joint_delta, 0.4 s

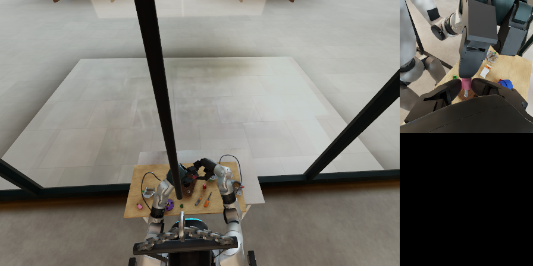R joints -52 -22 6 6 -25 30 61, 340 -31 264, -39 76 -52, 85 51 11, 13, tips -25 69 123, -25 90 121, -58 39 53. L joints -39 8 -4 -5 43 -18 -23, 331 -15 280, 23 -71 -67, 30 -60 74, 29, tips 14 62 126, 14 95 125, 46 35 50. Camera -75 -17 1056, 66 -4 -75, -5 -100 1

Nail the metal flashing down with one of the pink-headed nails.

R500500500500500500500487i500500500 L504498495506505495508495t500500500i500500500
